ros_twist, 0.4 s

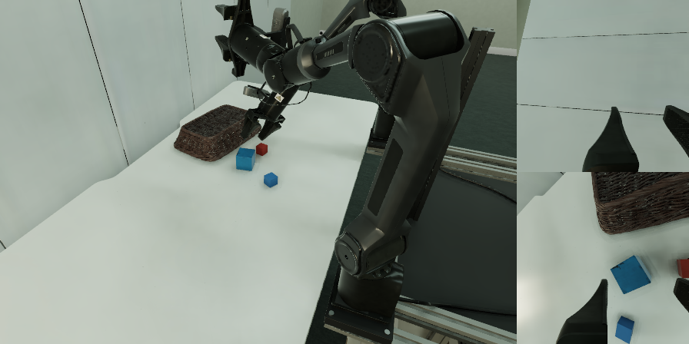R 366 -109 104, 48 27 -84, -31 -84 -45, 79. L 381 20 437, 82 -54 17, 14 -9 -99, 56. Camera 37 673 588, 30 -75 -59, -93 -37 0

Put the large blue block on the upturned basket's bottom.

right_twist: {linear: {x: -0.018, y: 0.020, z: -0.009}, angular: {x: -0.46, y: 0.00, z: 0.49}}
right_gripper: {position: 0.078}
left_twist: {linear: {x: 0.000, y: 0.000, z: 0.000}, angular: {x: 0.00, y: 0.00, z: 0.00}}
left_gripper: {position: 0.056}
